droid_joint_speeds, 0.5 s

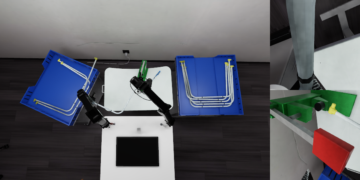R joints 48 118 139 -82 22 138, 367 -10 361, 55 7 -83, -83 15 -54, 0. L joints 37 92 63 -68 9 -26, 210 423 146, -10 -18 -98, 89 -45 -1, 13. Camera 6 3 1712, 20 1 -98, -3 -100 -2

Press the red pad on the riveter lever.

[0.00, 0.00, 0.00, 0.00, -0.01, -0.01, 1.00, -0.01, 0.00, 0.00, 0.00, 0.00, 0.00, 1.00]
